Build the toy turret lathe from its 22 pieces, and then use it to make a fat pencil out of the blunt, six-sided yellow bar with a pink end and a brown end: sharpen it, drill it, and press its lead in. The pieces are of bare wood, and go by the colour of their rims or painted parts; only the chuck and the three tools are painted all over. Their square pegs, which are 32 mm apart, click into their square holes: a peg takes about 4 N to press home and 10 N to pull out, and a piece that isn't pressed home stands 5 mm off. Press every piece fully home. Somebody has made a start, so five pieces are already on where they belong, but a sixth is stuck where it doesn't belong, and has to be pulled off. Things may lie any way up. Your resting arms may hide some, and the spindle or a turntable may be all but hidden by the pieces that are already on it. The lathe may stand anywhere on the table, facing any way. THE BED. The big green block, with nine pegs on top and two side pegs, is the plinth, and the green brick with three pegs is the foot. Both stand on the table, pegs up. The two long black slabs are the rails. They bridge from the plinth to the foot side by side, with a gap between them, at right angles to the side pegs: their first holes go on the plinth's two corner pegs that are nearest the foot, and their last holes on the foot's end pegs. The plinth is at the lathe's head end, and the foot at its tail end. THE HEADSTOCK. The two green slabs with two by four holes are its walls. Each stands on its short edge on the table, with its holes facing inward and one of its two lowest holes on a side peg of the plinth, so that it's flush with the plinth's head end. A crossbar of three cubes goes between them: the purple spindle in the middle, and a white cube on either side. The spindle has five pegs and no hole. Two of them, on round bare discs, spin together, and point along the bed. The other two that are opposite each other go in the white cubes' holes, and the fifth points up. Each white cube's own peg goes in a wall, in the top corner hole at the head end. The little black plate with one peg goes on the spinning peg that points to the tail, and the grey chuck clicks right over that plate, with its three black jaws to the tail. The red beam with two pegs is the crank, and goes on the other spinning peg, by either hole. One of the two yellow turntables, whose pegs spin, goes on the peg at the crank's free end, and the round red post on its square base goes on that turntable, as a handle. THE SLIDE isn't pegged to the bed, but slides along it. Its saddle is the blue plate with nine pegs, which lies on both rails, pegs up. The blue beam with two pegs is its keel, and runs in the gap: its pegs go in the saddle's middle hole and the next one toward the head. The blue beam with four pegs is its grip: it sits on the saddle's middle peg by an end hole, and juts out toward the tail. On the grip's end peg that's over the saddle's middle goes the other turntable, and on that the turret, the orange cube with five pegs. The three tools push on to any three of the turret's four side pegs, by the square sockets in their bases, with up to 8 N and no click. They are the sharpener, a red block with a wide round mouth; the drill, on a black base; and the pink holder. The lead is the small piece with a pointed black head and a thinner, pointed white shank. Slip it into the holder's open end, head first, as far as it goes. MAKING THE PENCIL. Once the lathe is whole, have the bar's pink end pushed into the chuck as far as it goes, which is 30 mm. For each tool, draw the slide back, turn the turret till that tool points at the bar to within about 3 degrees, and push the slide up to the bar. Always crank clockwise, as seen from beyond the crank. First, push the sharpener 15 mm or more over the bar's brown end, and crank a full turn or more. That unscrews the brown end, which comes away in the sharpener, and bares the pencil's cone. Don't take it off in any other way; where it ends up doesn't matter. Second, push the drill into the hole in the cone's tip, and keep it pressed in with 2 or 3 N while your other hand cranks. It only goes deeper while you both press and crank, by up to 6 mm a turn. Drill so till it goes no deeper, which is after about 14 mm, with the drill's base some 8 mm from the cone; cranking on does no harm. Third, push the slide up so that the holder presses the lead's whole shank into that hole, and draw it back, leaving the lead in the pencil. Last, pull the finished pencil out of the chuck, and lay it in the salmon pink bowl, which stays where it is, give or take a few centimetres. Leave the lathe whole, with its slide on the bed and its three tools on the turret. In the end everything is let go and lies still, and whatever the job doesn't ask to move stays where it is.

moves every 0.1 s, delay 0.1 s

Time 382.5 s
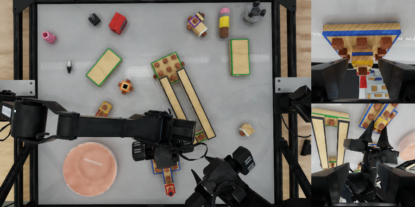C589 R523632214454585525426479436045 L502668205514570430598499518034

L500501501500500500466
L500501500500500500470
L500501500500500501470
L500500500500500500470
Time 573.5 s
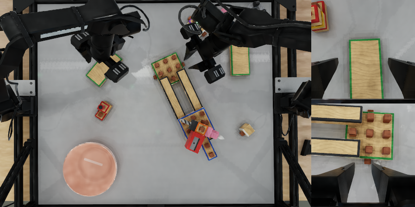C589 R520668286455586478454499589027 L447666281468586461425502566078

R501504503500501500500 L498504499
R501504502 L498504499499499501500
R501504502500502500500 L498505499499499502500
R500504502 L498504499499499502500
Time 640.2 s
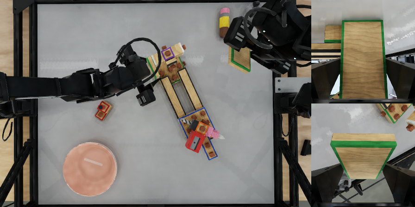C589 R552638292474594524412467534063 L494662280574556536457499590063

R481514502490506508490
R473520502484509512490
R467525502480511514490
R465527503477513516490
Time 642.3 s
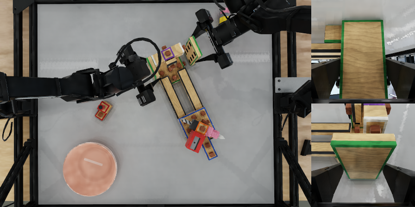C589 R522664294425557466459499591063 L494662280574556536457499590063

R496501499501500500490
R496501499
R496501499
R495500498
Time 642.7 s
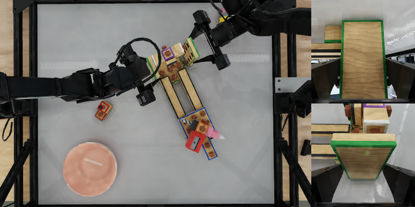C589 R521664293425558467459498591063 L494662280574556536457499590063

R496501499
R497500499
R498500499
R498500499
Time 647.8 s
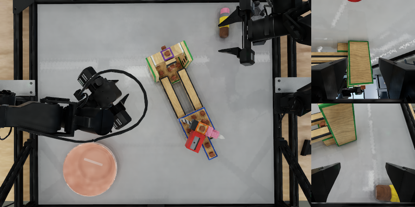C589 R545658306422563503503498600076 L468653264550573546439493579048

R514498505501507499500 L489499492495493501500
R514498505501508499500 L489498491495493501500
R514499505501508499500 L489499492495493500500
R514500505501508500500 L489498492496493500500
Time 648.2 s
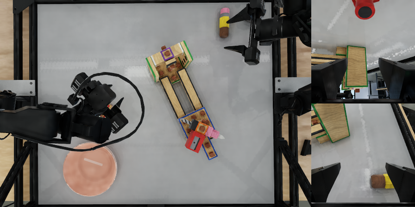C589 R550658308424564512512496599076 L464652260545577545431497573048

R514500506501507500500 L489498492496493501500
R515500505501507499500 L489498492496493502500
R514499505501507499500 L489498493497494501500
R514501505500508499500 L489497492498495502500
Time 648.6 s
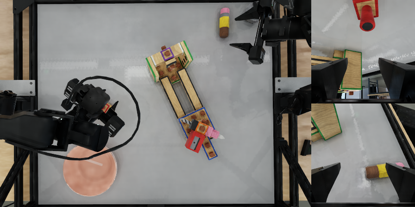C589 R555657310426564521522494597076 L459652257539580545425500566048

R514501506500508500500 L489496492498496502500
R514501505501508500500 L489496492498496502500
R514501505501508499500 L490497492498496502500
R514501505500508499500 L491497491499498502500
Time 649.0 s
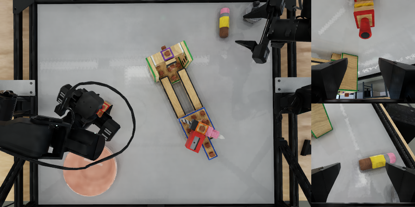C589 R561657313429564529533493594076 L455651254535582545421499562048

R514501506499508499500 L491498490499499502500
R514502506499508499500 L491498490499499502500
R514502506499508499500 L491499491499498503500
R514502506499508500500 L492502491499498502500
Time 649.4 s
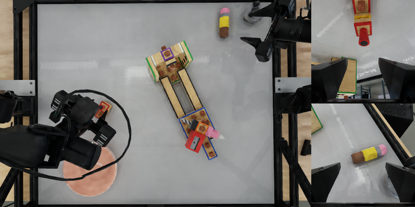C589 R566658315433565536543494590076 L452650250531584545421497561048

R514502506499509500500 L493506491
R514503506498510499500 L494509491499498501500
R514502506498509499500 L494509491
R514502506498509499500 L495510492499498500500
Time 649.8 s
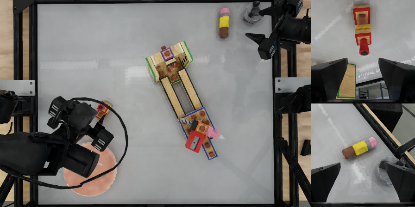C589 R571658318439566543554495584076 L449653246529585544419497559048

R513502505498510500500 L495511492
R513502505498510499500 L496512493499498500500
R512502504498509500500 L496511494
R507501503499505500500 L497506497
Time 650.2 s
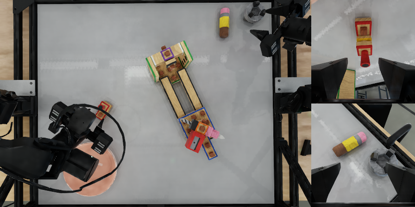C589 R576659320445568549564497576076 L448657243528585544418497557048

R506501503499505500500 L497506498500499500500
R507501503499506500500 L498507497
R508501503499507499500 L497508496500499499500
R508501503499506499500 L497507497
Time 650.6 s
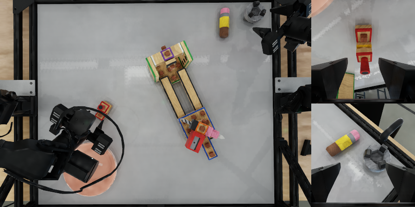C589 R579659321450569553571497571076 L447660241528585544418498557048

R507500502499505500500 L497507497499499499500
R506500502499505500500 L498506497
R505501502499505500500 L498506498500499500500
R503501501499503500500 L499503499
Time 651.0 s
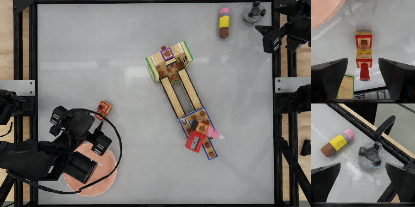C589 R581659322453570555575498566076 L446662240528585544417499556048

R502502501 L500503500
R502502502500502500500 L500504501
R501502503 L500505501
R502502503500502499500 L499505501
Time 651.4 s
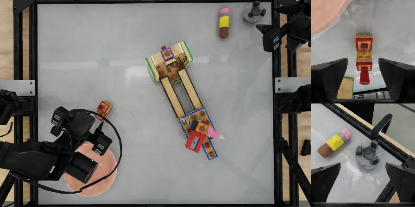C589 R582660323454569556576498565076 L446664240528585544417499555048

R501503502499502500500 L499505501
R501503503 L500505501
R501503503500502500500 L500504500500499500500
R502503502500503499500 L500504500
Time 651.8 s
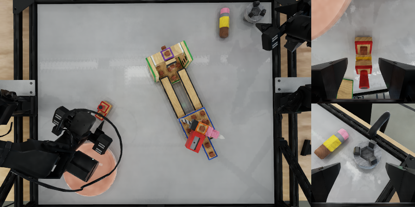C589 R582661324456570557578499563076 L446666241527585544417498555048

R502503502 L500505500
R502503502499502500500 L500505501
R501503502 L499505501
R500501502 L500502500
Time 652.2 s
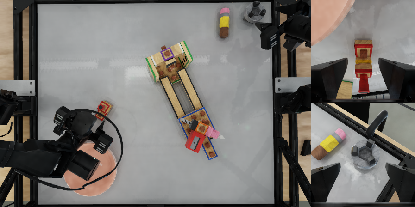C589 R582662325457570557579499561076 L446668241527585544416499555048

R500500501
hold
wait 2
R500504502500501500500 L501504502
R498506505500502500500 L502507503499500499500
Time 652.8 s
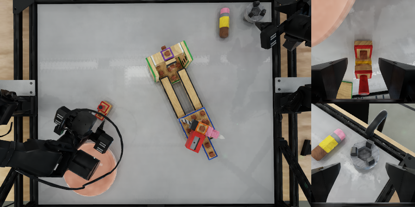C589 R582662325458570557580499561076 L446668241527585544416499555048

R499505504 L501506503
R498504504 L501504502
R497506504 L501504502
R496507505 L502505502
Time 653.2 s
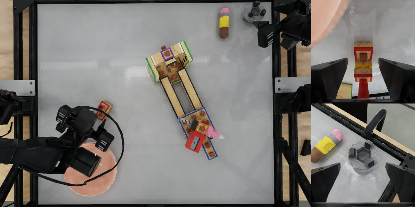C589 R581665327459570558580498560076 L446670242528586543416500555048

R497507505 L501505502
R497506505 L501505502
R497505505 L500504503
R497505504 L501503502
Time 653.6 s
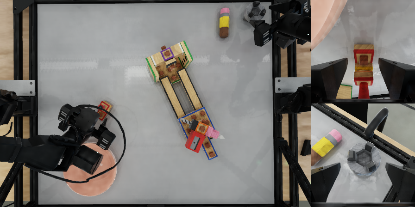C589 R580667329459571558580499559076 L447672243528586543416500555048

R497504504 L501503502
R498503504 L501503501
R499504503 L500503502
R498504503 L500503502
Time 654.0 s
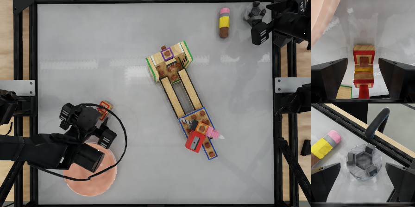C589 R579669330459571558580499559076 L447673243528586543416500555048

R498503502 L500503501
R498503502 L500503501
R498503503 L500503502
R499504503 L500503502
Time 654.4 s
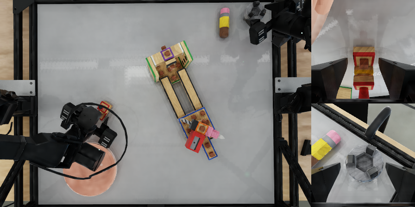C589 R578670331459571558580499559076 L447674244528586543416500555048

R498503504 L500502501
R498503503 L500502501
R498503503 L500502501
R498503503 L500503502
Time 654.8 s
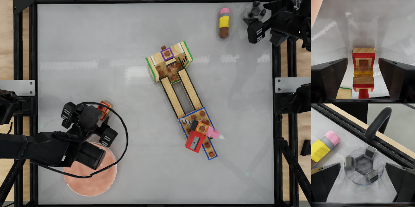C589 R577671332459571558580498559076 L448675244528586543416500555048

R499502502 L500502502
hold
hold
R500500500500500501460 L500501500500500501460
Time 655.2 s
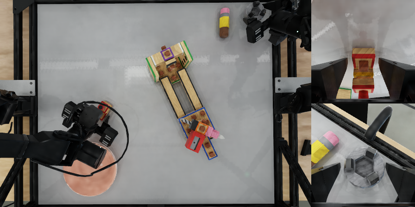C589 R577672333459571558580498559076 L448675244528586543416500555048

R500499500500500501460 L500500500500500500460
R500500500500500500460 L500500500500500500465
R500500500500500500460 L499500500500500500470
R500500500500500500460 L501500500500500500470
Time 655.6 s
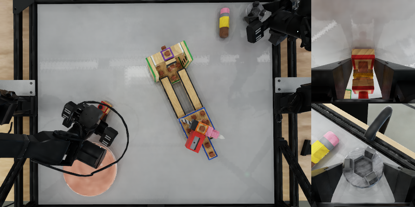C589 R577672333459570558580499559065 L448675244528586543416499555031

L500500500500500500470
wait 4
R505492493 L501490500
R511484486 L501479500
R506487485500498497490 L503481503497498499490
R498493488502495493490 L506489508495497498490
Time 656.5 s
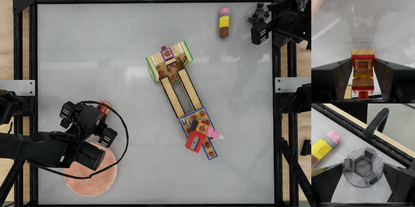C589 R580668329459571557580499560065 L448670245527586543416500554031

R495495490503494492490 L508492510493496497490
R498497493503496495490 L505495506495497498490
R496498494503496494490 L505496506495497498490
R494499494503494492490 L507495509495497496490
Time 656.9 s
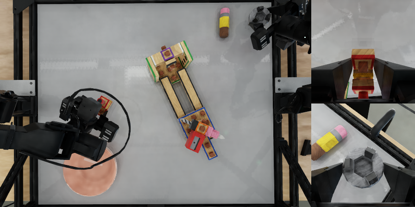C589 R578666326461572558575489565065 L450668248528588537413507549031

R493498493504493491490 L508495511494496496490
R495498495503495493490 L506497509495497497490
R494499495503495493490 L506496509495497496490
R494499494504494492490 L507496510494496496490
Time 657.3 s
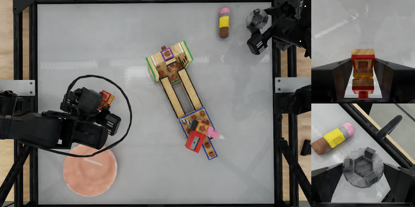C589 R576666324464573558568478570065 L453666253532589532412515544031

R494498493505493492490 L508496511493496495490
R495499494504495494490 L506497509494497496490
R495500494503495493490 L506497509494497496490
R495499493504494491490 L507497510493497496490
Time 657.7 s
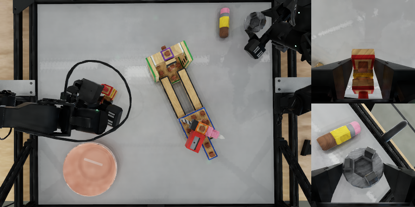C589 R574665321466573559559467574065 L455665257535590526411524538031

R494498493505493491490 L508496512492496495490
R496498495504495494490 L505497508494497496490
R495499494504494494490 L505497508493497495490
R493498492505492491490 L507497509492497494490
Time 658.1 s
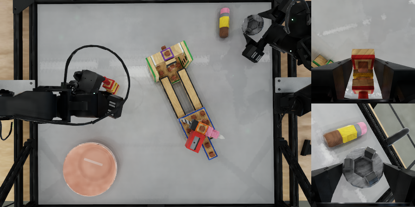C589 R572665319469573561549457576065 L457664261540589520411533531031

R492498492505492491490 L507497511491496494490
R491497492505492491490 L507496510490497494490
R490497491506491491490 L507496510490497494490
R491497491505491492490 L506497508491497494490
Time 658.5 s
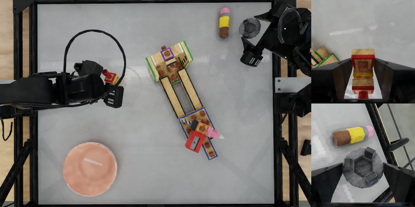C589 R569663316470572563532446577065 L460662266547588510413544521031

R491497491505491493490 L506497508491497494490
R490497491505491493490 L506496508491498494490
R489498490505490493490 L506495508491498493490
R493498493503494495490 L504497505494499495490
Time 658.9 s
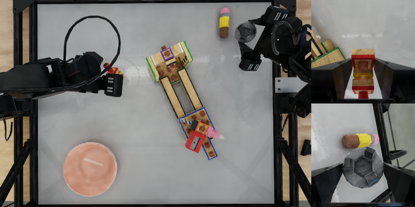C589 R565662312468570564516438576065 L462661269554584502417554512031

R493498493503494496490 L504498505495499496490
R491497492504493495490 L505497506494499495490
R489497490505491495490 L506495507492499493490
R491498492504493495490 L505496506494499494490
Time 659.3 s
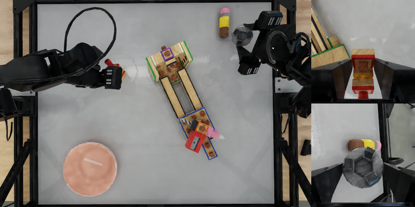C589 R562661309466569564505433574065 L464660272561579496421561506031

R491499492504493496490 L505497506495499494490
R490498491504493496490 L506496506495500493490
R490498490504492496490 L506496507494500493490
R490497491504492496490 L505496507494500493490
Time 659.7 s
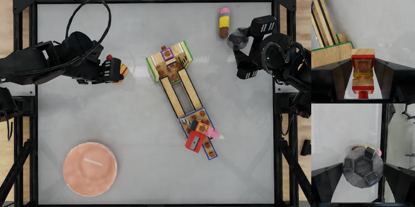C589 R558660305463567565493429570065 L466658275568573491427568500031

R490497490504492497490 L505496508495500493490
R490497489503492497490 L506497508496500492490
R489497489503492497490 L506496507497501491490
R490498490504492497490 L506496507497501492490
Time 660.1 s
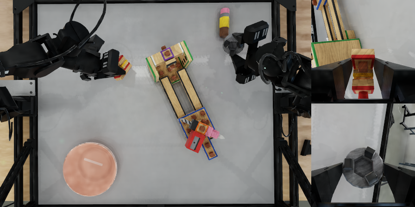C589 R554659301459566563482426565065 L468657278575564487435576497031

R491498490504493497490 L505496507497501492490
R490498489503492497490 L505497507498502492490
R490498489503492497490 L505496506498502491490
R491498489503493497490 L505497506498502491490
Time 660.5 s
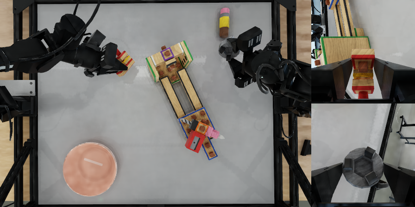C589 R550658297454564562473424559065 L470656281582555483444582495031

R491498489503493498490 L504497506499502491490
R490498489504492498490 L503497505500502491490
R491499488504492497490 L502498505500503492490
R492498489504493497490 L502498504500503492490
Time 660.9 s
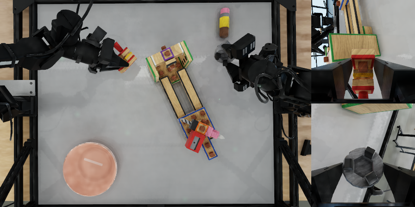C589 R547657293450562560464422551065 L471655283587544480454589496031

R492498489503493497490 L503497505500503492490
R491497488504492497490 L503496505500503491490
R491497487504492497490 L503496505500503491490
R492498489504492497490 L503496505501503492490
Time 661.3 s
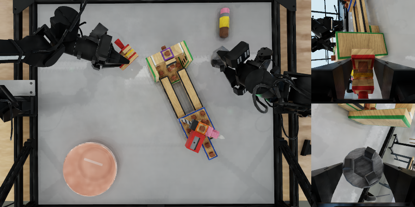C589 R543656288446561557456421543065 L472654286591534477465594499031

R491497489504492498490 L504496505501504492490
R491498488504492497490 L505496506500504492490
R490497488504492497490 L506495506500504492490
R491497488504492497490 L506495506500504493490
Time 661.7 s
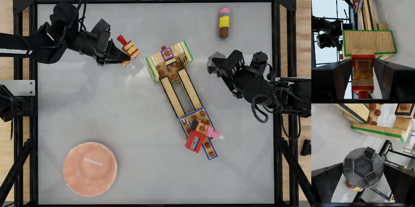C589 R540655283441560554448421532065 L474652288593523471476597501031

R491497489505492497490 L507496508501504493490
R491497489505492496490 L508497508501505493490
R490497489506491496490 L510496508500505494490
R491497490505492497490 L508496506500504495490
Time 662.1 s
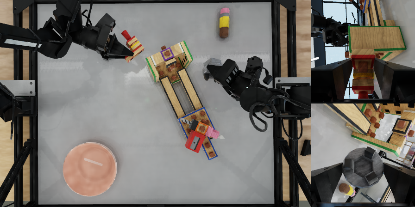C589 R537654279438560552442421521065 L477651291593516466485599503031

R491498491505492496490 L509497507500503496490
R490499492505492495490 L511498508500504496490
R488498493506492495490 L513498508499504496490
R491499494505493496490 L509498506500503497490
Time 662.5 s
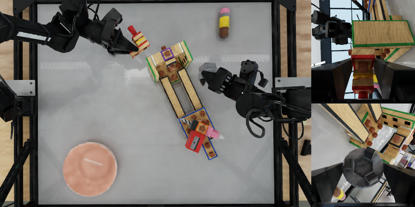C589 R533654276436559549436424508065 L482650294592510462490599503031

R490499496505494496490 L509499506500503498490
R488499496506493495490 L511499507500503498490
R486498495506492494490 L513499507499504498490
R490499496505494495490 L510499506499503498490
